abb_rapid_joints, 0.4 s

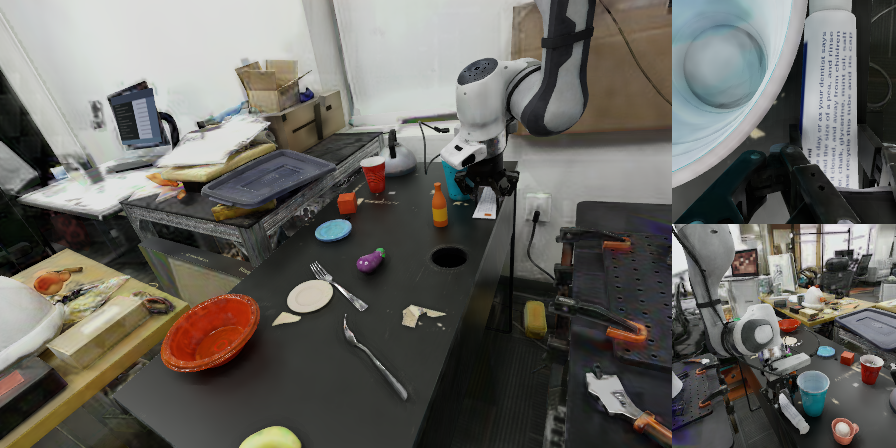R joints -23 26 -16 -141 -71 172 -59, 371 -276 13, 1 -31 -95, -100 -1 0, 44. Camera 231 536 452, 53 -70 -47, -84 -49 -22
MoveAbsJ [-23.4,26.1,-15.5,-140.8,-70.9,172.4,-58.6], vmax, fine, tool0;
g_MoveTo 43.7;

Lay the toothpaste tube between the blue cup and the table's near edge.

g_MoveTo 70.1;
